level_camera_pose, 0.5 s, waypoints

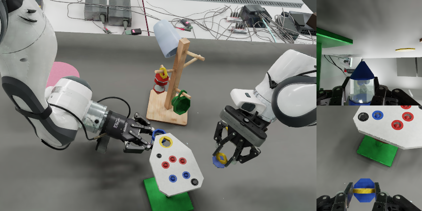R 282 641 375, -31 91 -27, -68 -1 74, 38. L 93 681 439, 95 26 -16, 16 1 99, 40. Camera 787, 11 75 65, 99 -14 0
R571660344469591473432499574038 L523670360595526484516501599040

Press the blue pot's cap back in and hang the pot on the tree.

R560635353470591471431500572000 L521654373596524488511503599001
